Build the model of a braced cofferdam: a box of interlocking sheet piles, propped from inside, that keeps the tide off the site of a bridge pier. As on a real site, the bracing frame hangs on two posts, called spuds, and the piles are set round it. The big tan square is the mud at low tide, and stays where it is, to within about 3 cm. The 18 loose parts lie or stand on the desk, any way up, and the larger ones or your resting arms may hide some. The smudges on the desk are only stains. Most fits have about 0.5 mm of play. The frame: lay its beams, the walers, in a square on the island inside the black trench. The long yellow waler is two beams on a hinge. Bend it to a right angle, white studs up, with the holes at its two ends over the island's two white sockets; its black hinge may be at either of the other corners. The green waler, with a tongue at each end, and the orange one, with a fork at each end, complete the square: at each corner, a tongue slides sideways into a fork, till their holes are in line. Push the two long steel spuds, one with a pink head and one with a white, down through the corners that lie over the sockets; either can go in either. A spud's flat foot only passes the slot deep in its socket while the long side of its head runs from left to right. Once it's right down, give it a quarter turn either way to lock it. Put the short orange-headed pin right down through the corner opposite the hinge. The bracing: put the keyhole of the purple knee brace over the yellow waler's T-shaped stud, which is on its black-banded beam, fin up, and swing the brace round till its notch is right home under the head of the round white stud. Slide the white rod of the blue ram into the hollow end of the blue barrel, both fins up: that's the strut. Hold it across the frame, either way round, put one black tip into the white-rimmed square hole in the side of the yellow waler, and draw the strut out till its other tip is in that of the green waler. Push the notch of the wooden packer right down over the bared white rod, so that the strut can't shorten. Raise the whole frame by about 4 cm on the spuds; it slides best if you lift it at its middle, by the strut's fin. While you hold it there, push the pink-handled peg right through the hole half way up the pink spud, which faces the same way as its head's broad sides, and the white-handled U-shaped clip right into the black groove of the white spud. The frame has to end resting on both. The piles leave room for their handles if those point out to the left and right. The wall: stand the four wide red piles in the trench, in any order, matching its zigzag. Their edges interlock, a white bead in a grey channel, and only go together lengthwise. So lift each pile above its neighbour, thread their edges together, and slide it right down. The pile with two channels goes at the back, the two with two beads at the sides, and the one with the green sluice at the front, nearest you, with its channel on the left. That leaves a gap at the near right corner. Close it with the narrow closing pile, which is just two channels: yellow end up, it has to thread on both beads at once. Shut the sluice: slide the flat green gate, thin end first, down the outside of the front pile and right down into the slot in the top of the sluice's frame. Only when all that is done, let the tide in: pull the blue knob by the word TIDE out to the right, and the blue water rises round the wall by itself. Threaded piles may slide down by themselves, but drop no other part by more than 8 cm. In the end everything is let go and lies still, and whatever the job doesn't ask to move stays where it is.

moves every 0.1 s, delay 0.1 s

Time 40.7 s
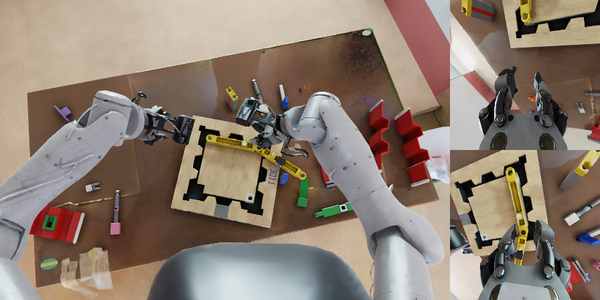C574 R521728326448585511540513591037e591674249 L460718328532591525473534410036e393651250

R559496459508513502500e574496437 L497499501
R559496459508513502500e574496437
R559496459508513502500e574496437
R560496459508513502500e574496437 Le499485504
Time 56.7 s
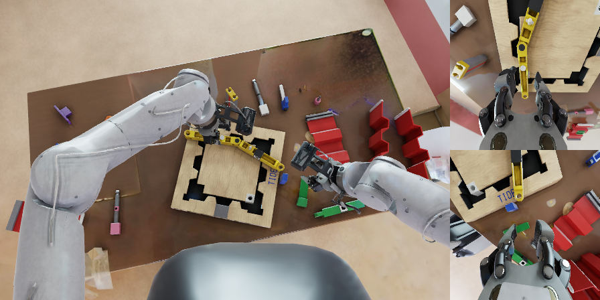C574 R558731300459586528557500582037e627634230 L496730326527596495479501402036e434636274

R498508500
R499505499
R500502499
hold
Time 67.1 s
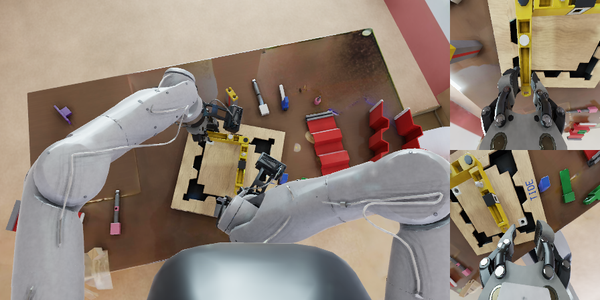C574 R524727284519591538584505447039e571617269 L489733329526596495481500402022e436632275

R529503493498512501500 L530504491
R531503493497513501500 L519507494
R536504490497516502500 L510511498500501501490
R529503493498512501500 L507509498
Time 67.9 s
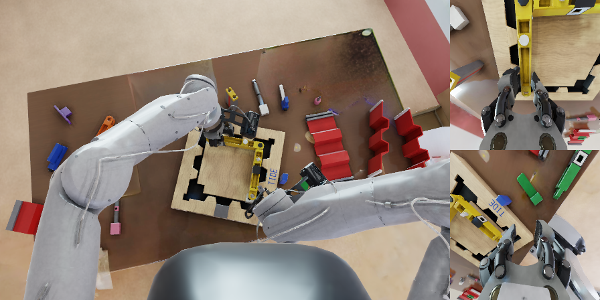C574 R546729278525594525560505420039e589617264 L500737326526596494479500402022e444635275

R533504490497516503500 Le505494500
R529503492498513501500 L498500502
R528504491498512502500 L499500502
R530505490497514502500
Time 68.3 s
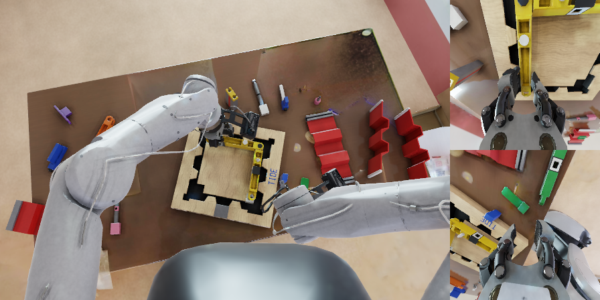C574 R555730276526595518547504412039e597617261 L499737326526596494479499402022e445634275

R528504491497512501500e519497486
R522505494498510502500
R520506495499510501500
R520507495499509501500
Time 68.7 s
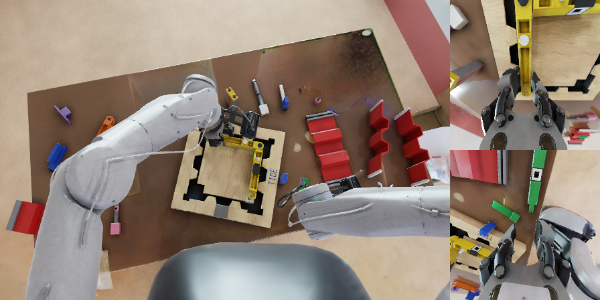C574 R564732273525596511532503405039e605617256 L499737326526596494479500402022e445634275

R516506495498507501500
R512504496499506500500 Le503494500
R508505498500503500500 Le504494500
R506507499 L498499501
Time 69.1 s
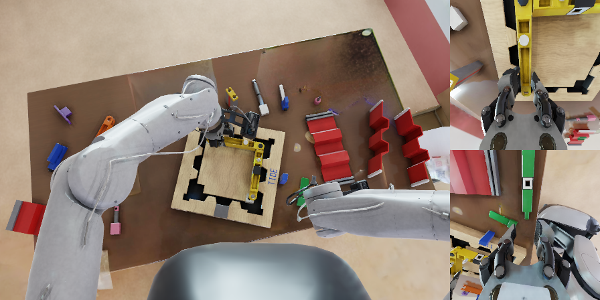C574 R569734272525597509525502403039e608618253 L500737326526596494479499402022e446634275

R506509498
R506509497
R506509497
R505508497499502500500
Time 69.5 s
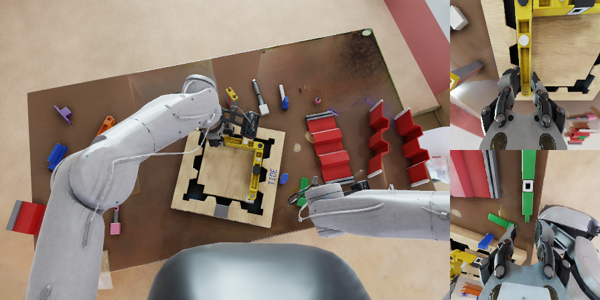C574 R570736273524597509525503403039e608619253 L499737326526596494479500402022e446633275

R504505497
R503503497
R503502498
R503502498
R503501497
R503501497
R502501497
R502501497
R502501497
R502501497
R502501497
R502501498
R502501498
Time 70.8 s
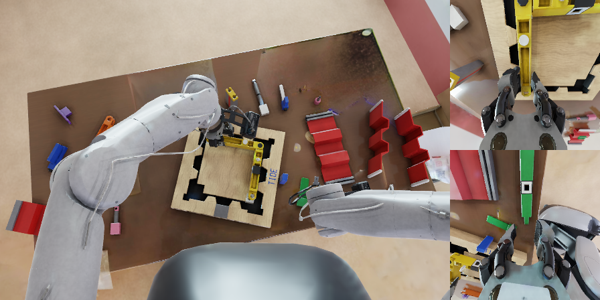C574 R571738272524597508524502403039e609620253 L499737326526596494479500402022e446633275

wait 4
L500503500501501498490
L501506501501502496490
L500508500501502496490
L499509499
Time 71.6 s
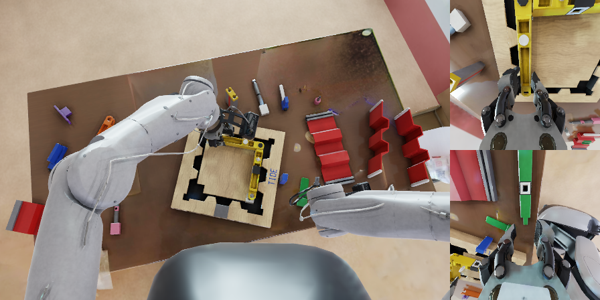C574 R571738272524597508523502403039e609620253 L500738327529595495477502403022e445634275

L499508499
L500505499
L501502500
hold
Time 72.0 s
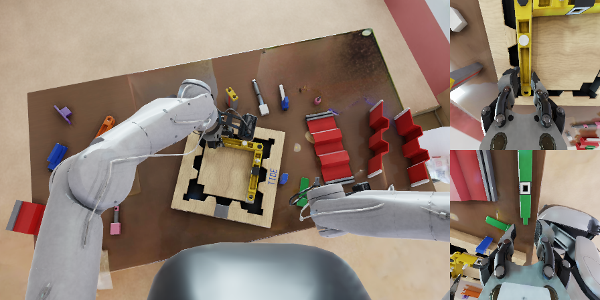C574 R571738272525597508523502403039e609620253 L499740326530595495477502403022e445635275

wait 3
L500501500500501500514
L500501500500501500512
L500500499500500500510
hold
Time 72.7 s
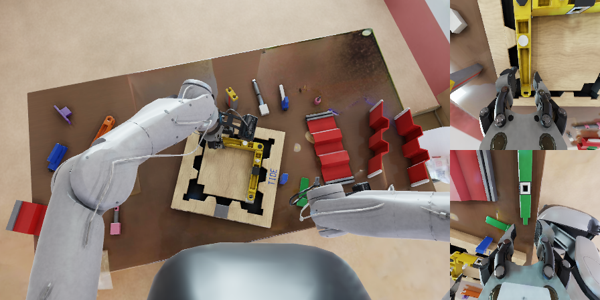C574 R571738272525597508523502403039e609620253 L500741326530595495476503403032e445636275

hold
L499499501
L499499501
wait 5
R502508501
R503515501
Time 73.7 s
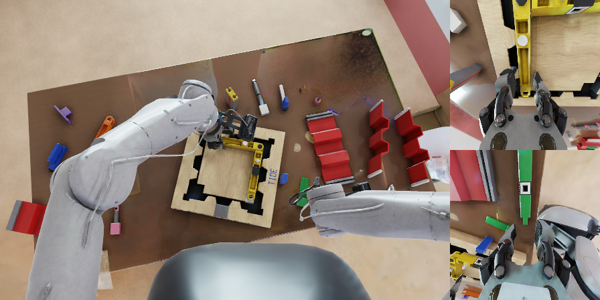C574 R571738272524597508523502403039e609620253 L500741326530595495477503403033e445636275

R503512501
R502510501
R502511502
R503512501
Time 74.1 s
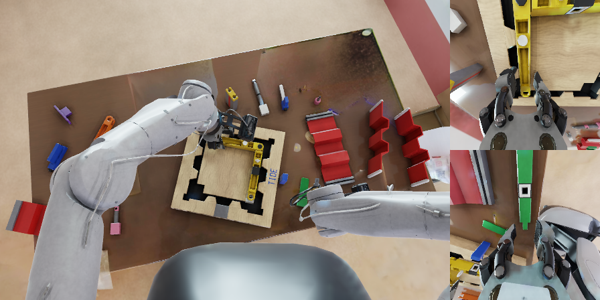C574 R573743272525597508523502403039e608623254 L500741326530595495477503403033e445636275

R502509501499500500500
R501506502
R501505502
R501506501
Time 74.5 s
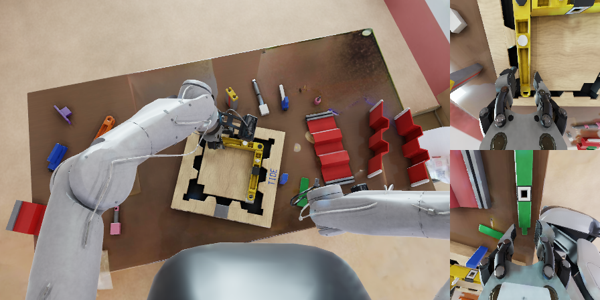C574 R574746272525597507523501403039e608625255 L500741326530595495477503403033e445636275

R501507501
R501507502
R500504502
R500502502
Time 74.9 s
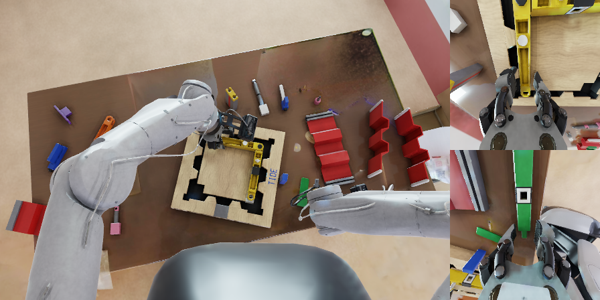C574 R574749272525597507523501403039e607626255 L500741326530595495477503403033e445636275

hold
hold
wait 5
R500500500500500500461
R500500500500500500461
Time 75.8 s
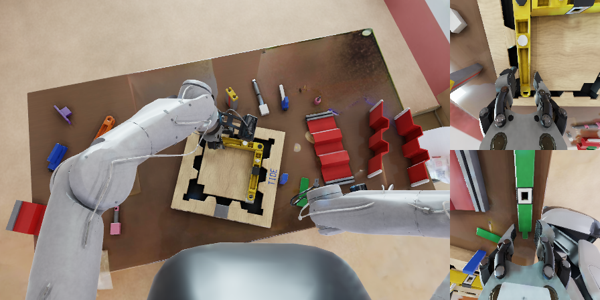C574 R574749273525597507523501403032e607627255 L500741326530595495477503403033e445636275

R500500500500500500474
R500500500500500500476
R500500500500500500476
R500500500500500500476
R500486500 L496486501
R499471500 L493472502
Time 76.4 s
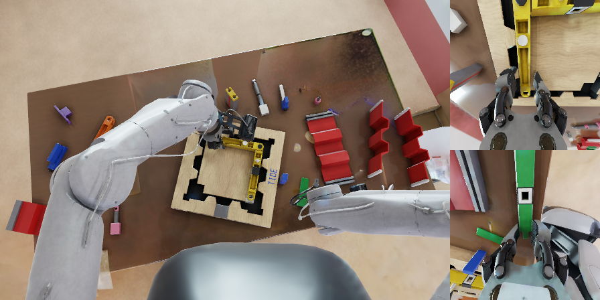C574 R574748272525597507523501403024e607626255 L499740326530595495476502403033e444634275

R492466509506496503490 L495466506500492498500
R484469518511492506490 L501469504498484497500
R478476520513490507490 L503474502498482498500
R477482521514489508490 L505475503498482498500
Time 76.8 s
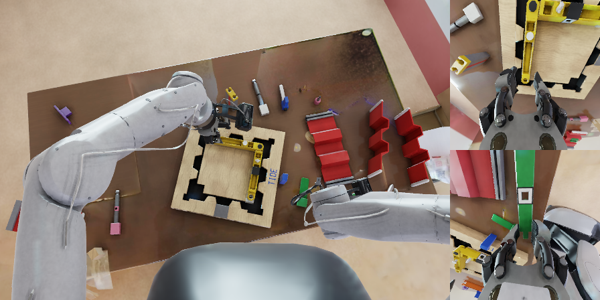C574 R570737277519597518531511406024e611619251 L497729328532595499492501400033e438626275

R475486521514489508490 L506475503498482497500
R476487521514489507490 L506476504499481497500
R475488521513489507490 L506476504499481497500
R476488520513489508490 L507476503498482497500e486492498
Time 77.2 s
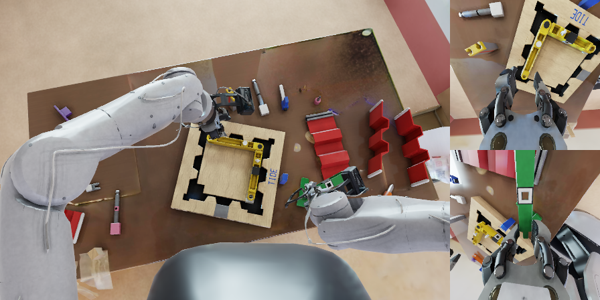C574 R559732286503592539543534416024e612618249 L499720329535594507521499402033e433619275

R477488521514489508490 L507475504498482497500e487494498
R477488520514489507490 L509475503498482496500
R476489520513489507490 L508476503498482497500
R476490519512489507490 L507476504498482497500
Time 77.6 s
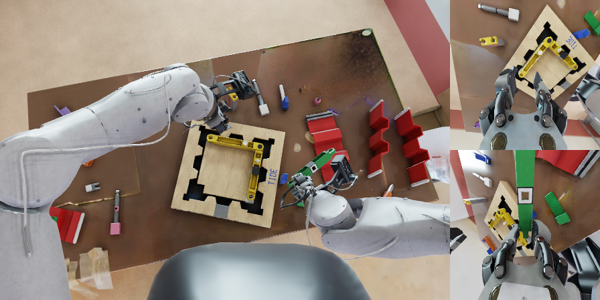C574 R549726295485582556551555434024e613619249 L501710331535593514547495412033e429616273

R477490521513489507490 L507476504499482497500
R477490521514489507490 L507476504499481497500
R478491520513489507490 L507475503498482497500
R477492520513489507490 L507475503498482497500
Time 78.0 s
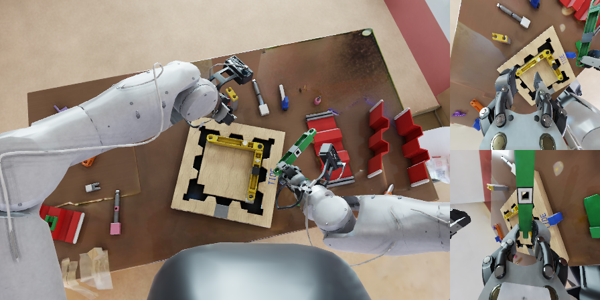C574 R538721303466567566553572455024e612621251 L503702333533592521569492429033e427612272

R477491521513490507490 L508476504499482497500e497499499
R476491521513489507490 L509476504499482497500e498501500
R476490522514489507490 L511478505498482497500
R477490522514489507490 L511480506498483497500
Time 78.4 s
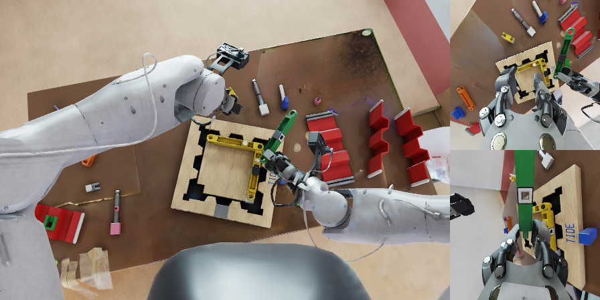C574 R528717311448548571549584479024e609625254 L504692335529591528586488451033e427611272

R476490521514489507490 L512495508500491498500
R476490522514489507490 L511510509
R477491521512490506490 L507513504
R481493518511491505490 L502506502
